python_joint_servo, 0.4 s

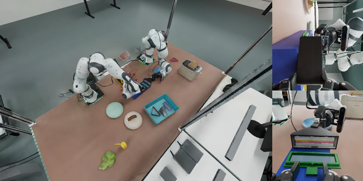R joints 57 30 -10 -123 120 126 -153, 343 48 89, -8 91 -41, 100 9 1, 43. L joints -47 42 33 -138 -102 72 82, 330 185 91, -19 -98 -5, -1 -5 100, 44. Camera 871 -572 1204, -40 38 -83, 68 73 0
right.servo_j([0.990, 0.529, -0.171, -2.155, 2.097, 2.191, -2.668])
right.gripper.move(0.043)
left.servo_j([-0.815, 0.732, 0.583, -2.407, -1.776, 1.259, 1.430])
left.gripper.move(0.044)

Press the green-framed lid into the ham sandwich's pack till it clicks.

right.servo_j([1.017, 0.549, -0.195, -2.137, 2.094, 2.190, -2.647])
right.gripper.move(0.003)
left.gripper.move(0.004)
